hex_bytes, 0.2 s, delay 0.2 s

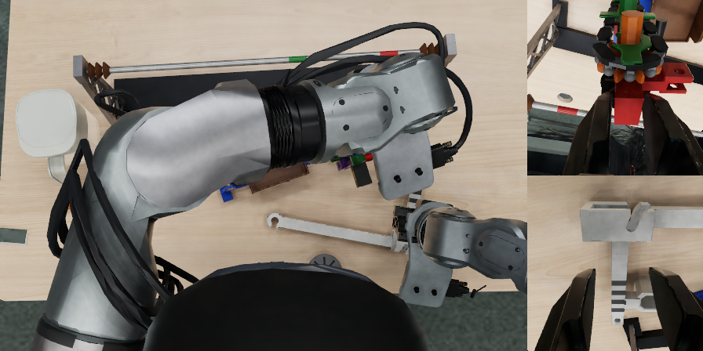R 198 767 80, 4 98 17, -98 0 18, 36. L 97 590 186, -8 96 25, -95 0 -32, 20. Camera 821, 0 98 18, 100 0 0

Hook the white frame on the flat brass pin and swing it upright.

7F97FE8638008008008AD7FD809801800800800FFF
